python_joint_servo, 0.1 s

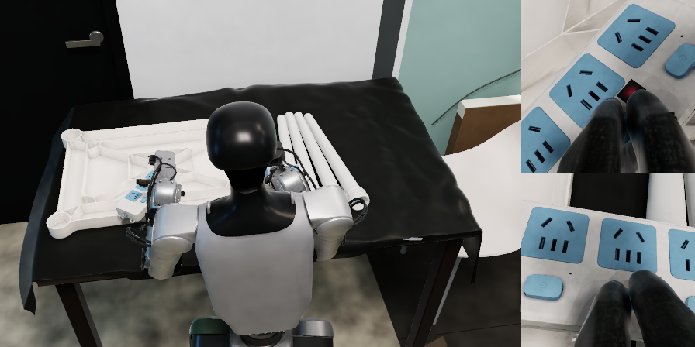R joints -25 0 17 -23 -6 81 -6, 353 -92 88, 79 0 -61, 22 -93 29, 0. L joints -21 20 3 -25 -11 82 19, 350 223 85, 76 30 -57, 17 -95 -27, 0. Camera -676 42 1019, 74 -6 -66, -9 -100 -1
right.servo_j([-0.430, 0.008, 0.293, -0.402, -0.097, 1.409, -0.111])
right.gripper.move(0.000)
left.servo_j([-0.365, 0.344, 0.052, -0.434, -0.189, 1.427, 0.338])
left.gripper.move(0.000)

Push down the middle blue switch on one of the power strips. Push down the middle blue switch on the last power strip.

right.servo_j([-0.426, 0.001, 0.292, -0.390, -0.096, 1.400, -0.108])
left.servo_j([-0.348, 0.343, 0.055, -0.437, -0.188, 1.425, 0.340])
